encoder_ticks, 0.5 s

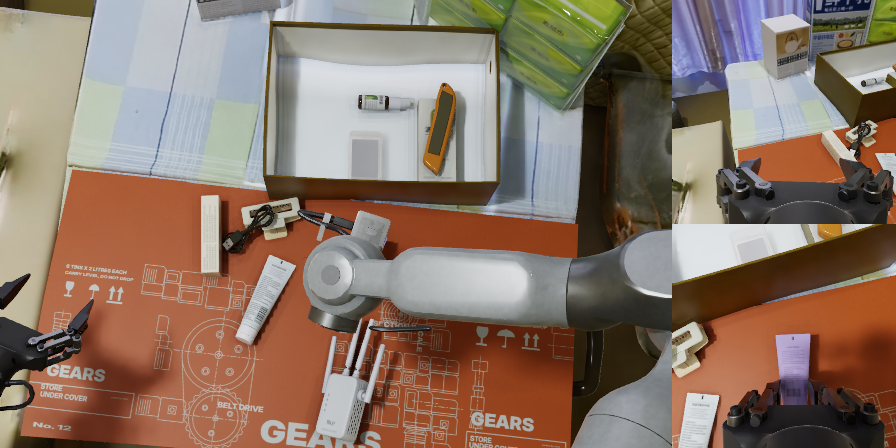R joints 14 63 -83 105 147 14 69, 398 -44 52, 25 -4 -97, -20 -98 -1, 32. L joints 117 -68 -72 -136 -24 34 31, 293 332 222, 77 -22 -60, -27 -96 0, 89. Camera 120 -37 1329, 26 3 -97, 11 -99 0
2205,2768,1108,3238,3719,2212,2830,32,3383,1274,1224,498,1771,2433,2405,89

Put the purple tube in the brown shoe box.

2293,2729,1157,3283,3784,2125,2877,0,3383,1274,1224,498,1771,2433,2405,89
